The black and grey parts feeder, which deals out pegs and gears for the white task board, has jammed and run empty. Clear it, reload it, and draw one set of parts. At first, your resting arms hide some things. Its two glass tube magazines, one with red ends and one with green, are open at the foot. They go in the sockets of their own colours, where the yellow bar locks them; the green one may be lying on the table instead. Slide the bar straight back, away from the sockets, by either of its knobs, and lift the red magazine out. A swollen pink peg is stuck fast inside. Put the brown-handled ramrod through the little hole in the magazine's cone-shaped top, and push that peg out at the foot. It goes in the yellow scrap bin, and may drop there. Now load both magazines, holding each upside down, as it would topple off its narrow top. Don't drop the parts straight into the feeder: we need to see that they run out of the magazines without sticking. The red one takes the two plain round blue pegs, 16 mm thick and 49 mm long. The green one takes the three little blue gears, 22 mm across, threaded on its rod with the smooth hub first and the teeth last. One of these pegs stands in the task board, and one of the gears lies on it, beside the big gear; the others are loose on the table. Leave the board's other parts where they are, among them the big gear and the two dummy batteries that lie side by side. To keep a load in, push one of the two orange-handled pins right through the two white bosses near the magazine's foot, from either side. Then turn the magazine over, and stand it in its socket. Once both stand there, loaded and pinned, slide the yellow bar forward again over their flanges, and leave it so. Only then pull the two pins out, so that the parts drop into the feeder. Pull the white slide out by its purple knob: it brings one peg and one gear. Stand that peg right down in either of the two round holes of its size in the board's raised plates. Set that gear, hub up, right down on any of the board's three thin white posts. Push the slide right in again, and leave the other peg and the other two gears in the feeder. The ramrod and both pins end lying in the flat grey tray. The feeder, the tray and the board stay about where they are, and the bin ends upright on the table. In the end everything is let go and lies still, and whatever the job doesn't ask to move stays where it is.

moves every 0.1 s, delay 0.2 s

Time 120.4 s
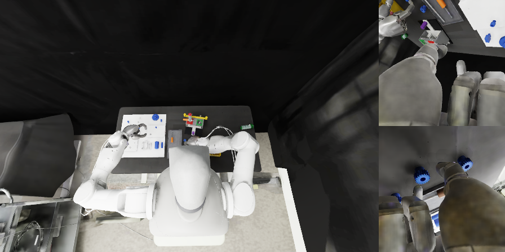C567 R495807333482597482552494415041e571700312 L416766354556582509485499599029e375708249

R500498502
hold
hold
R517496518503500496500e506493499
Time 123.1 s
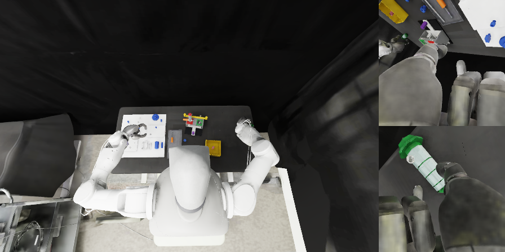C567 R613802378566575507511500401041e594701299 L416766354556582509485499599029e375708249

R500506500
R499512500
R497515499500500501500
R497515499
R498511500
R498508500
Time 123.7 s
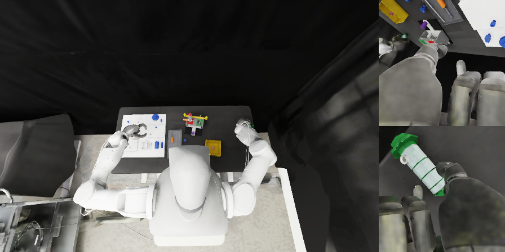C567 R613806378566575507511500401041e592704300 L416766354556582509485499599029e375708249

R499506500
R499504499
hold
R499501500500501500460
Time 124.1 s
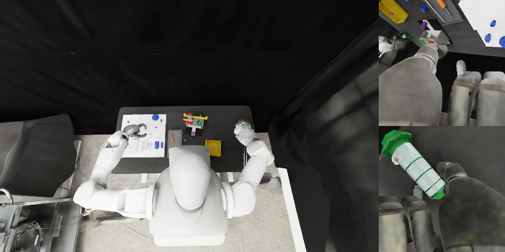C567 R612809378566575508511500401041e591707300 L416766354556582509485499599029e375708249

R500500500500501500460
R499500500500500500475
R500500500500500500475
R500500500500500500475
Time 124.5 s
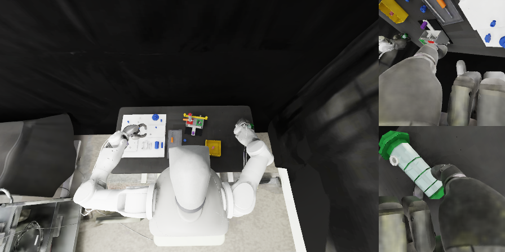C567 R612810378566575507510500401027e591707300 L416766354556582509485499599029e375708249

R500494500
R500488500
R502485501
R501485501
R501490501
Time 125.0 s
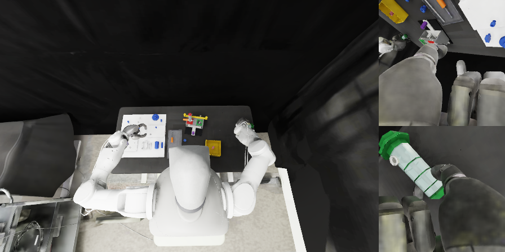C567 R612807378566575507511500401027e592704300 L416766354556582509485499599029e375708249

R502490501
R501487500
R501485500
R501485500
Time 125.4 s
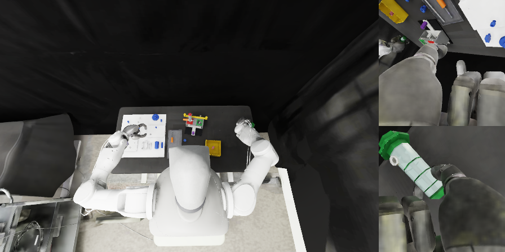C567 R612802378566575507511500401027e594701299 L416766354556582509485499599029e375708249

R501490501
R501496501
hold
hold
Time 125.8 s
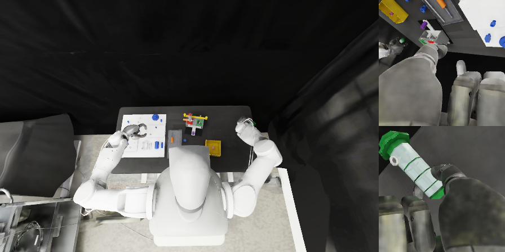C567 R612797378566575507511500401027e596697298 L416766354556582509485499599029e375708249

hold
R502488504500505503490e504494498
R502458511502516513490e512481491
R496423518504524525490e520468482
R485403519504524534490e523465476
R477403514504517535490e520471475
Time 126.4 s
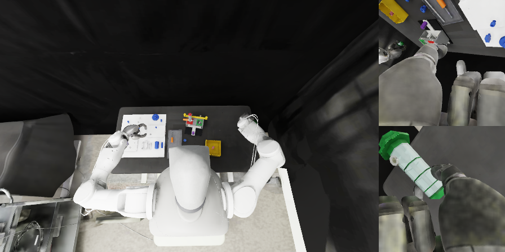C567 R611785381555584498494502400027e599692295 L416766354556582509485499599029e375708249

R481431507504508524490e513483481
R493471502502503509490e506494492
R499495500
hold
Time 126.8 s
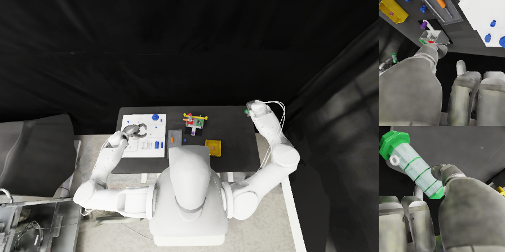C567 R604752386517598495473500404027e606682287 L416766354556582509485499599029e375708249

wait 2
R496502500e500501500
R489507498499500503490e499503502
R479513496497499507490e498505503
R468519495496499510490e497509505
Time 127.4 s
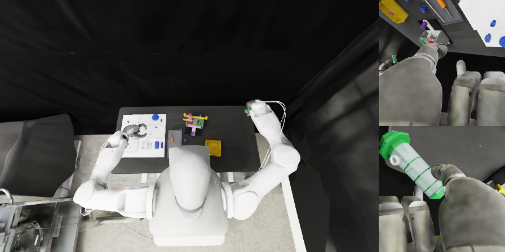C567 R603753386515599495473499404027e606682287 L416766354556582509485499599029e375708249

R457525492494499513490e496512507
R449529487492498515490e495515508
R440531482491498518490e494518508
R433532478489499520490e493521507
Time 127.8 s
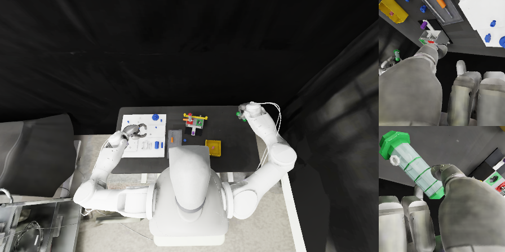C567 R587761383498599488475488404027e605686289 L416766354556582509485499599029e375708249

R426531473487500522490e492525508
R421529466485501525490e492527506
R419525461483501527490e491530504
R419518458482502528490e490533502
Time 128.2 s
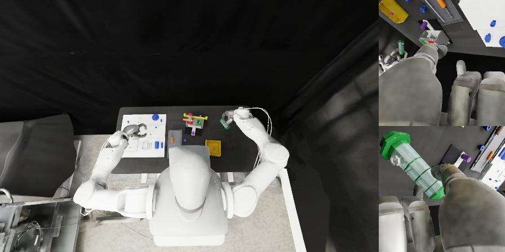C567 R557773373467590471484464408027e602696292 L416766354556582509485499599029e375708249

R418511454479503530490e490536499
R421503454477505531490e489538496
R425494454476506532490e489539492
R433486457474507532490e489539487
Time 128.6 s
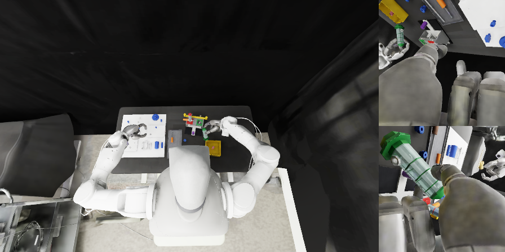C567 R522779356432555452502437423027e598710292 L416766354556582509485499599029e375708249

R443480462473508532490e488539483
R453474468472509532490e489538479
R463471475471510532490e488537475
R475471483471511531490e488536471
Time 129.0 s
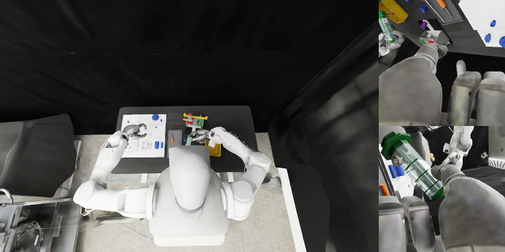C567 R495770339412496452532420450027e593726286 L416766354556582509485499599029e375708249

R487473491471512531490e489533467
R499477497471514531490e489530464
R509483502472514529490e490526462
R519490507472514527490e490522461
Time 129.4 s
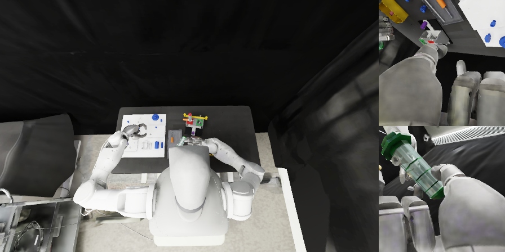C567 R486757334423439482563427475027e588741274 L416766354556582509485499599029e375708249

R526497509473515526490e490518460
R532505508475516524490e491515460
R537511507477515523490e491511460
R541516505478515521490e492508462
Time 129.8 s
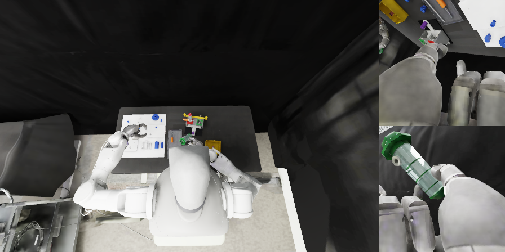C567 R496754338455415527585450483027e584750258 L416766354556582509485499599029e375708249

R541520501480515519490e493504464
R540522499482514516490e493502467
R537522496485513514490e494501470
R533522494487511512490e494499474
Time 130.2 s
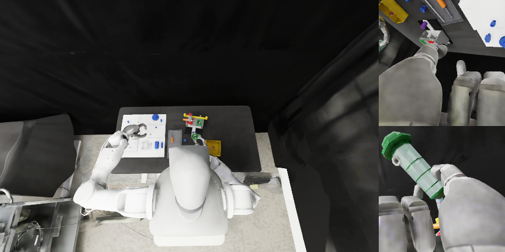C567 R513761340491420560592471475027e581753242 L416766354556582509485499599029e375708249

R529518494490510510490e496498479
R523515494492508508490e497498483
R517511495494506505490e498498487
R509507496496503503490e499499492
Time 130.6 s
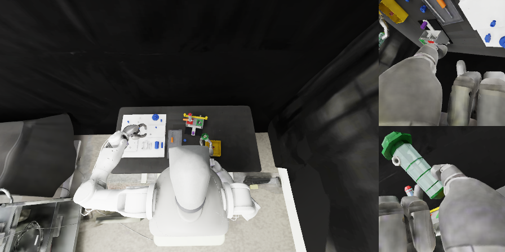C567 R527769338515433573592481464027e579752232 L416766354556582509485499599029e375708249

R503503498e500499497
hold
hold
hold
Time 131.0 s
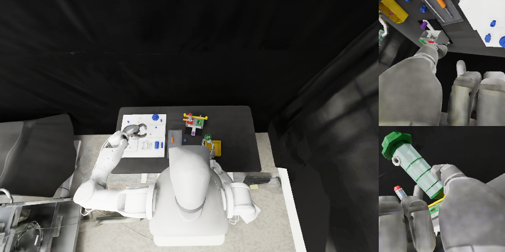C567 R531771337520437575591483461027e578752229 L416766354556582509485499599029e375709249

hold
L504507500e502505502
L516524501498501498500e508518506
L535545502497502496500e517534514
L560558502497506496500e527544522
L584561501498510497500e536547530
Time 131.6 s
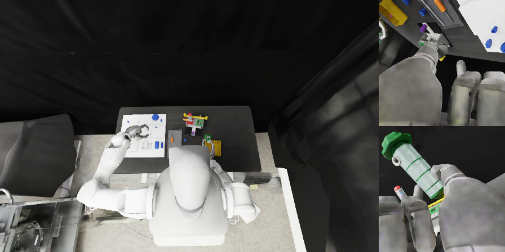C567 R531771337520437575591483461027e578752229 L420774354557582507486501599029e378714252

L603554499500514498500e544544536
L610541496501517499500e548536538
L603528494503518500500e546526537
L583517493504516501500e538516530
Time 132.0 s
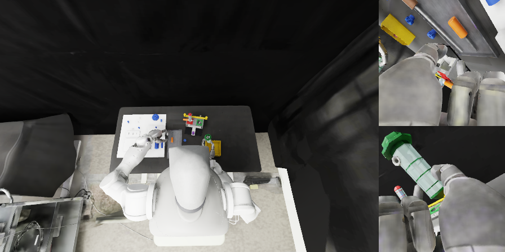C567 R531771337520437575591483461027e578752229 L457799353559580495503504600029e392731264

L551507495503510501500e524508518
L520501498501504501500e510503507
L503500500
hold
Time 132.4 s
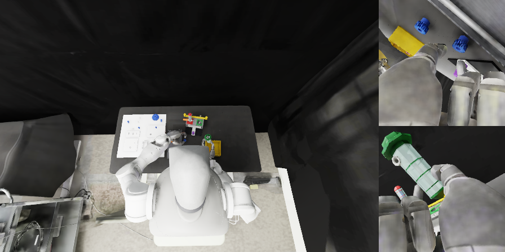C567 R531771337520437575591483461027e578752229 L485806350557581487522500598029e406738274

hold
hold
L500505501500500500506
L500509501500500500506
L501509500
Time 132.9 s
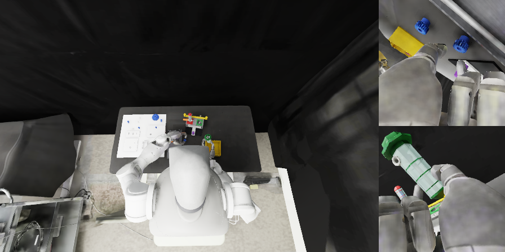C567 R531771337520437575591483461027e578752229 L486806350556582487522500598030e407738274

L501508500
L501507500
L501504500
L501503499
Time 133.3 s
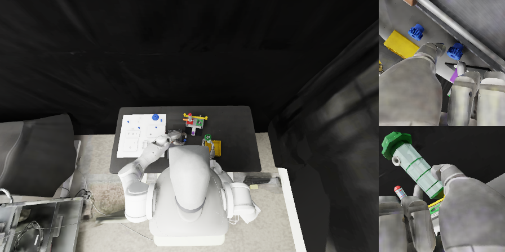C567 R531771337520437575591483461027e578752229 L485810351556582487522500598034e409739275

L500504499
L500503499
hold
L501500499500500500465
